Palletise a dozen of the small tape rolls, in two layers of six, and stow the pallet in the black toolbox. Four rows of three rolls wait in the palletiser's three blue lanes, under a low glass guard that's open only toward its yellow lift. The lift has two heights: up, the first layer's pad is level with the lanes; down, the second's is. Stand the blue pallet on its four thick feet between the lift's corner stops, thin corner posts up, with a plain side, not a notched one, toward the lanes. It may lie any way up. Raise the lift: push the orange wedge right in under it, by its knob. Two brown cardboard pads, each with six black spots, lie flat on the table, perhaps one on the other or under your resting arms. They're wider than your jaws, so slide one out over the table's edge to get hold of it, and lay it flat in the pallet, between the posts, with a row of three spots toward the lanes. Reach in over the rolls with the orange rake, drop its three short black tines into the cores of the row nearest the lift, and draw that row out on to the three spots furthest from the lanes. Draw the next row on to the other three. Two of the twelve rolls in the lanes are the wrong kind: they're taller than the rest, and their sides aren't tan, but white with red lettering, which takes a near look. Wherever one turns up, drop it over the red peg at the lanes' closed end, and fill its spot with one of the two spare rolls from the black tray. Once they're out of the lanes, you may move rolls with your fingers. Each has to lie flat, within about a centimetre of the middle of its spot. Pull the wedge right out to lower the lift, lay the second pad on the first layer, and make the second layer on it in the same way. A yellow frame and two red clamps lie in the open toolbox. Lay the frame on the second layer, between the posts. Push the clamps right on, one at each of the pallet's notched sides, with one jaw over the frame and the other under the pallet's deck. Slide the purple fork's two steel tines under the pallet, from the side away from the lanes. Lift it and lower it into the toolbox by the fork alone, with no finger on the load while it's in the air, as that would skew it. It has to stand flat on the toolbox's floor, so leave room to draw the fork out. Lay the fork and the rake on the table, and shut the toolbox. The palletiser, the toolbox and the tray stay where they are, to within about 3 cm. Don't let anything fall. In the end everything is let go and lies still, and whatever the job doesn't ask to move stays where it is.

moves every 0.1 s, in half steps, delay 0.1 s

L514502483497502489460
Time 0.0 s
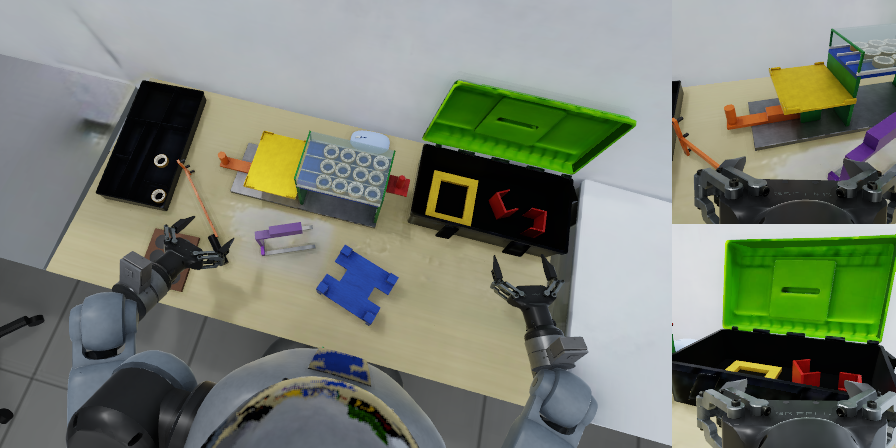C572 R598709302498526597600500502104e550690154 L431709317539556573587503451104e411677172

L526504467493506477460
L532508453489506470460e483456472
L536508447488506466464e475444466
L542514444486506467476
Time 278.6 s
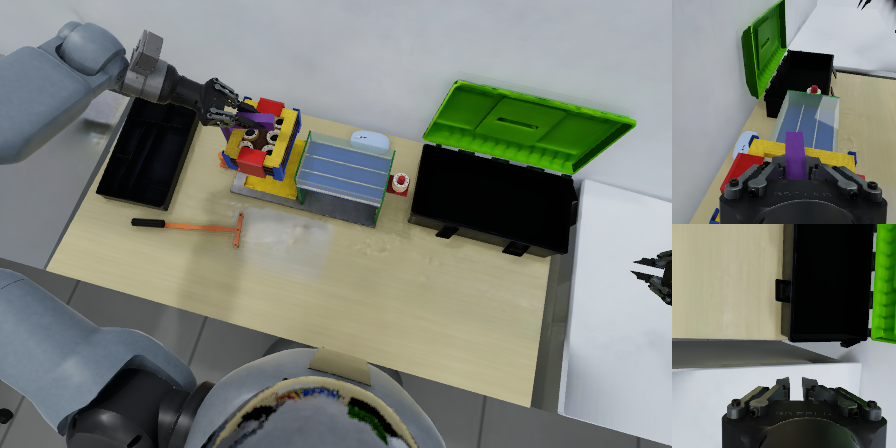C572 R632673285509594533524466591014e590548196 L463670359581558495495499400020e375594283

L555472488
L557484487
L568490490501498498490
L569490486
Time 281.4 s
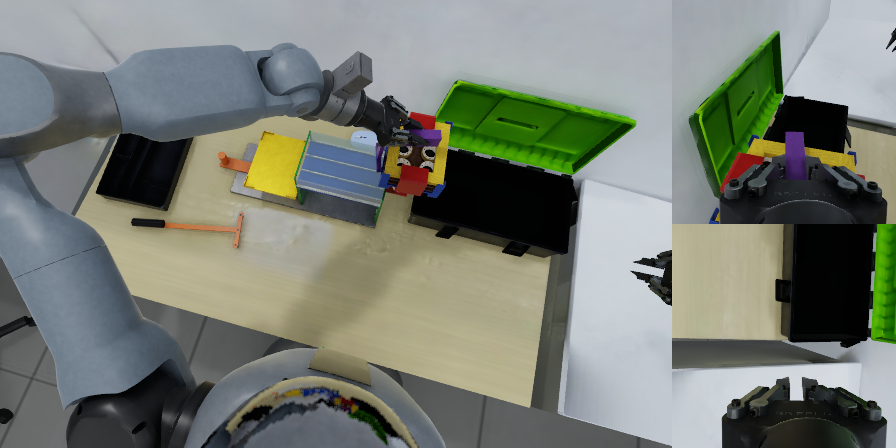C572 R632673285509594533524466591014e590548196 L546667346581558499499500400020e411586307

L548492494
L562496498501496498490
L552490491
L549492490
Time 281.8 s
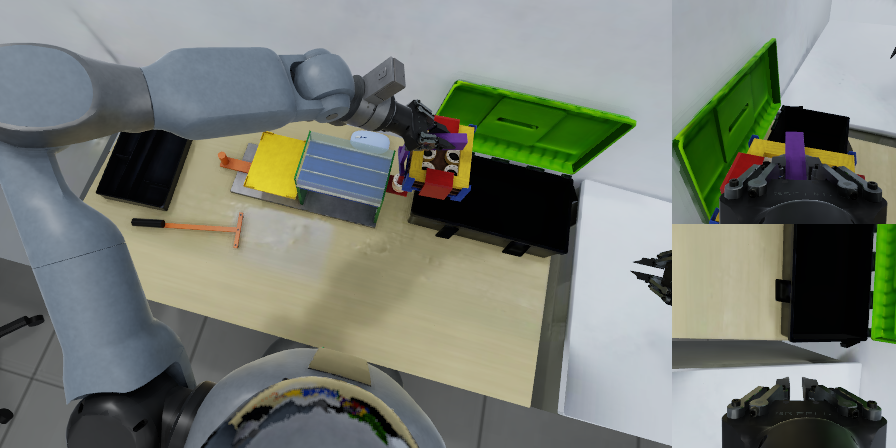C572 R632673285509594533524466591014e590548196 L557667344582558500500500400020e420586310

L563494494
L552492491
L551492495e531514512
L562496498e542518515
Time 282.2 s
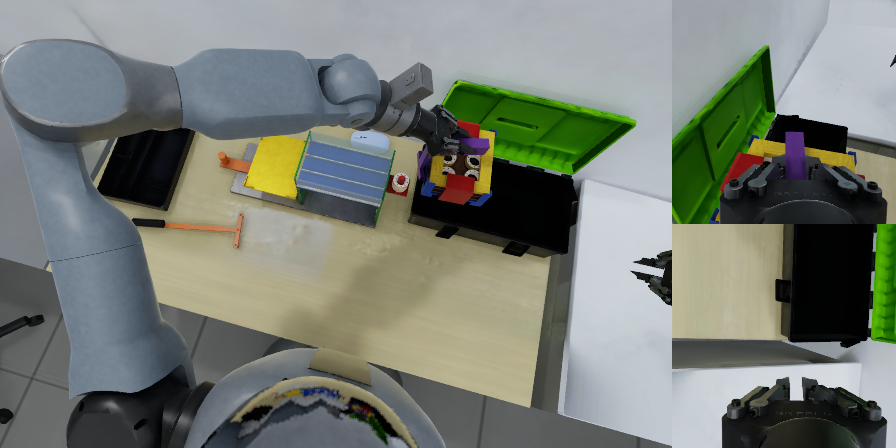C572 R632673285509594533524466591014e590548196 L566667342582558500500500400020e427587312

L555492488
L550498493499498498490
L562506498
L557502489
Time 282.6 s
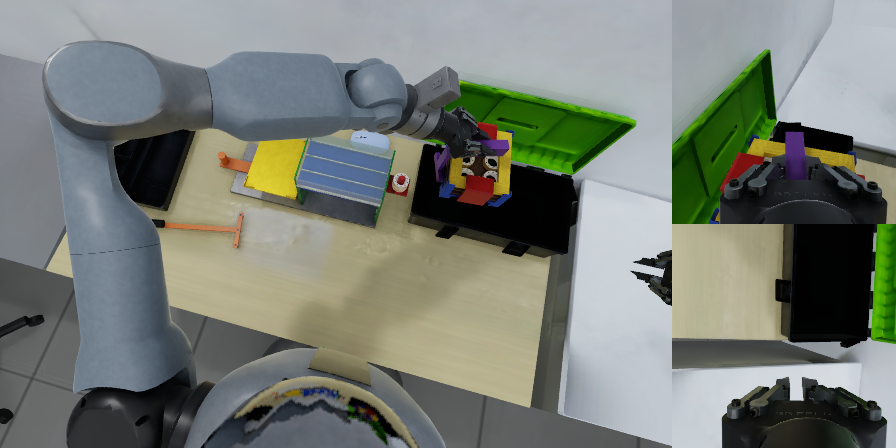C572 R632673285509594533524466591014e590548196 L577668341581558501501500400020e435590315

L554506492
L560516499e541540513
L557516489e538546514
L554520492
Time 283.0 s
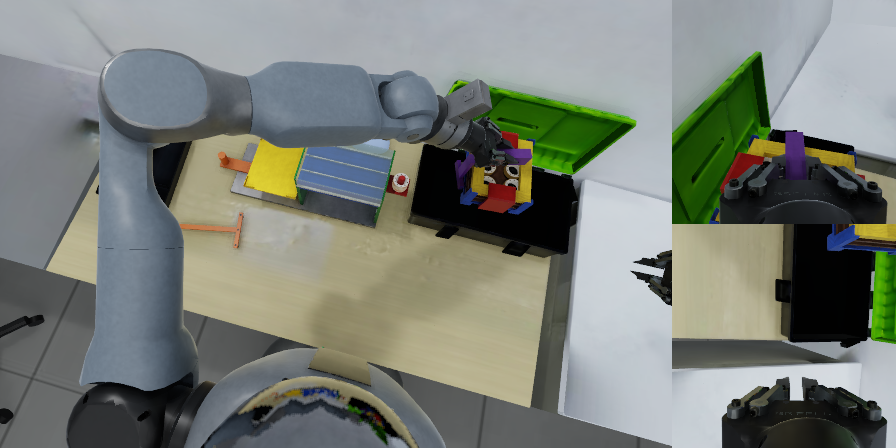C572 R632673285509594533524466591014e590548196 L589672338581558500501500400020e446595316

L558528497
L552526493
L541526496e527550507
L534526502e517554507
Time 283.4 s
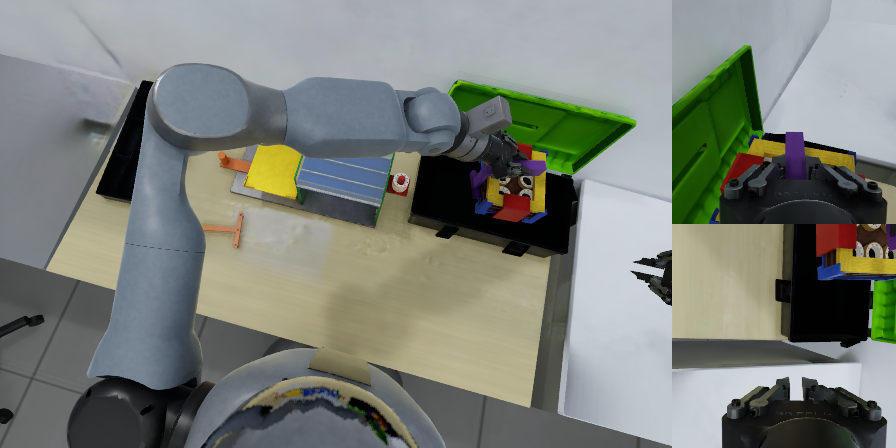C572 R632673285509594533524466591014e590548196 L598679336581558500500500400020e454602317

L529528498
L522516498
L517508501
L513510502e501534504
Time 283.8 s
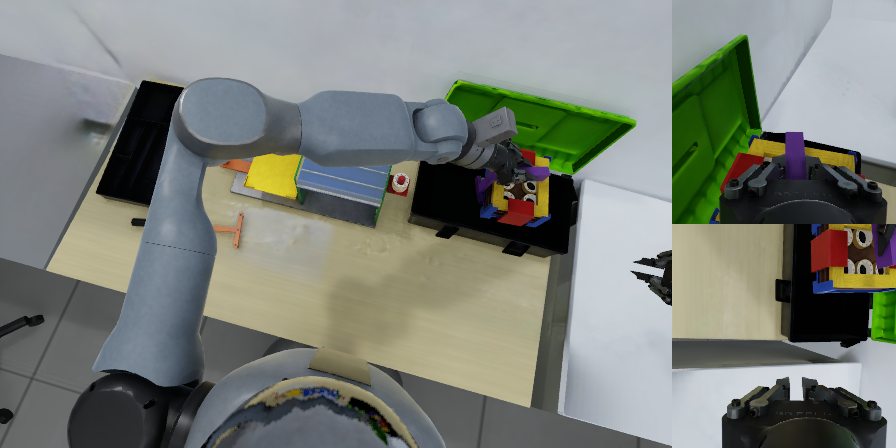C572 R632673285509594533524466591014e590548196 L603686336582558501501500400020e458611318

L510512499e497540505
L508508500
L507502504
L509502503
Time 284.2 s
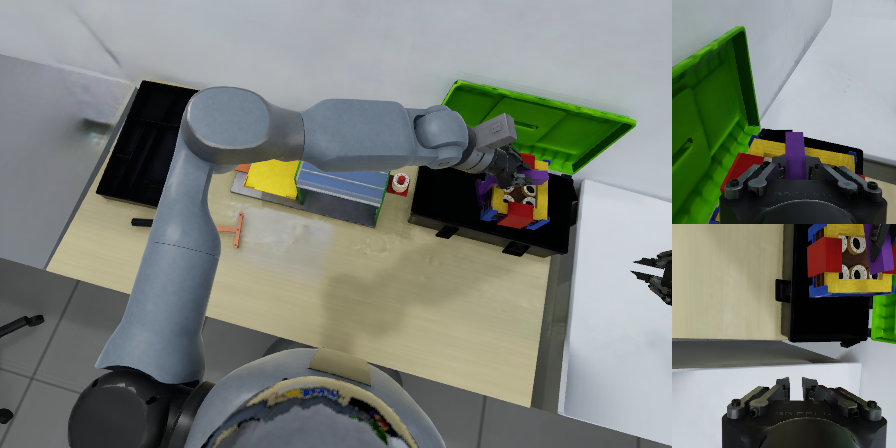C572 R632673285509594533524466591014e590548196 L604689336581558500501500400020e458616319

L510502499
L510504499e499530502
L506502500e494532502
L504496501
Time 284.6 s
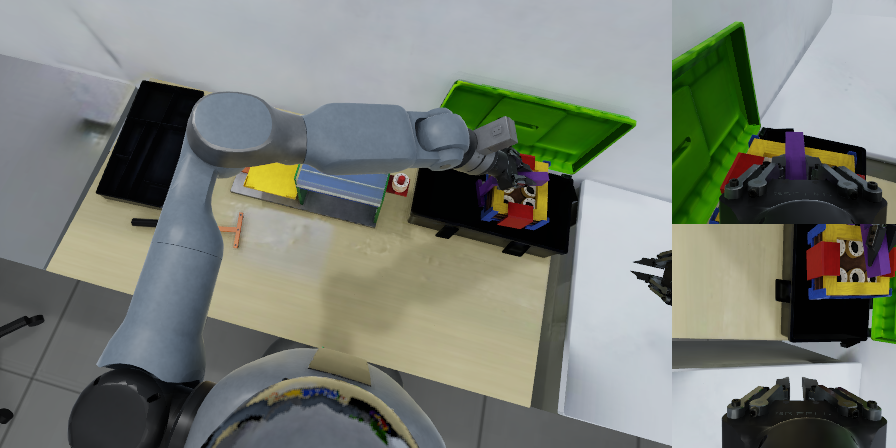C572 R632673285509594533524466591014e590548196 L605691335581558500500500400020e459619319

L503492503
L505492503
L503492503
L504490501
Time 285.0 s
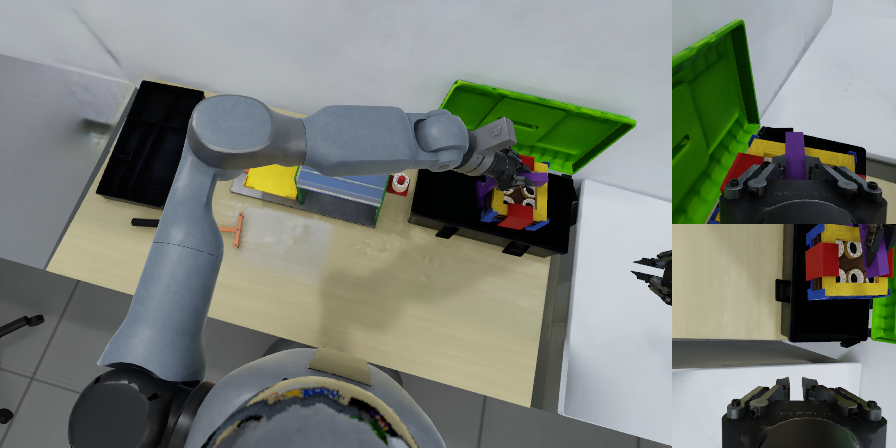C572 R632673285509594533524466591014e590548196 L605692336581558501501500400020e458620319

L504490501
L504492501
L504492501
L504492501
L504492499
L504492499
L504492499
L504492499
L504496499
L503502497
L503524495
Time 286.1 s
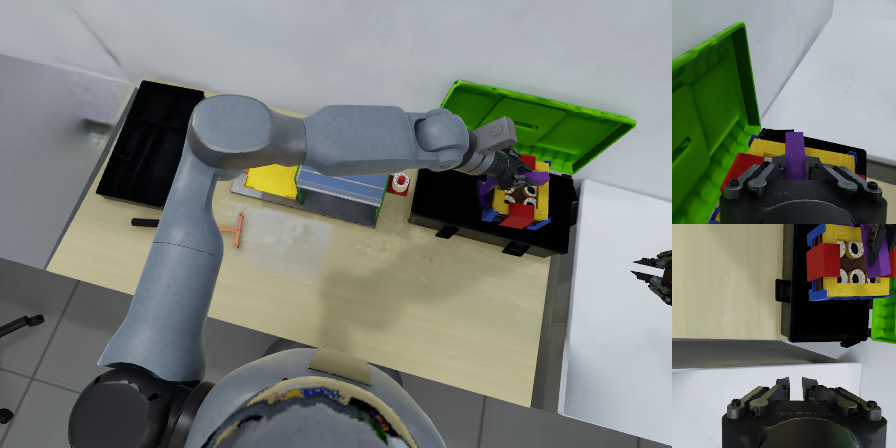C572 R632673285509594533524466591014e590548196 L605691336582557501501500400020e458621319

L504544493
L505560494e508548498
L504560499e507552496
L504556501
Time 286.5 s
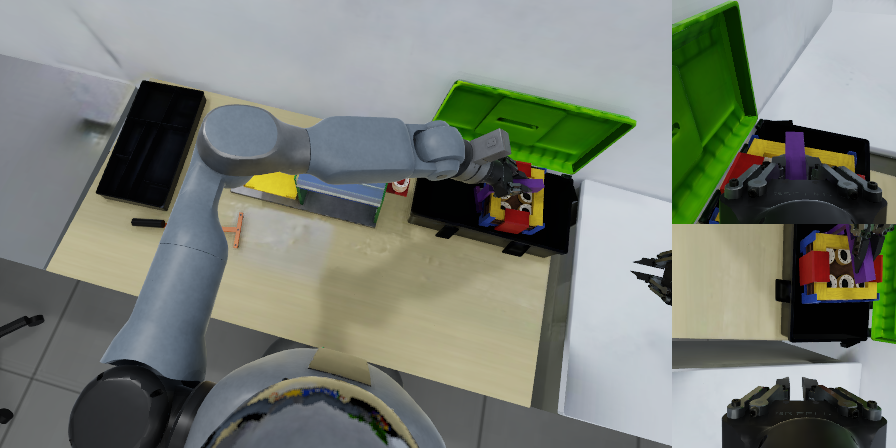C572 R632673285509594533524466591014e590548196 L606700335582557501501500400020e460627319

L506546498
L504536499
L502530499
L502526499
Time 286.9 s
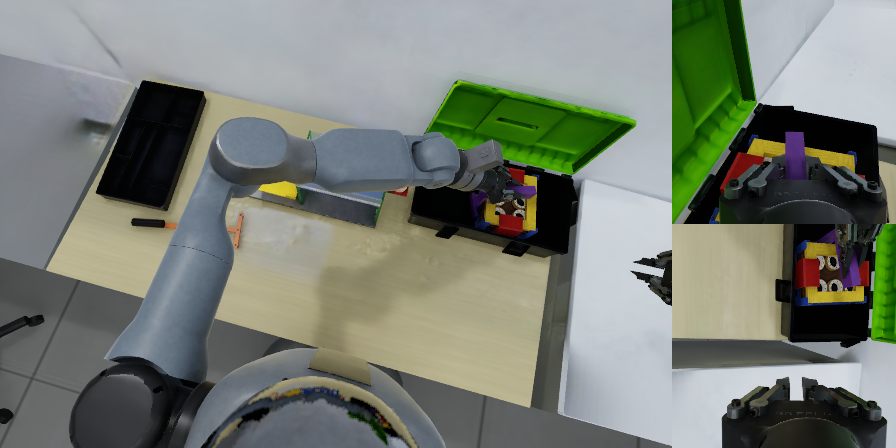C572 R632673285509594533524466591014e590548196 L607708335582557501501500400020e461633318

L501524498
L501520498
L501516498
L499516498
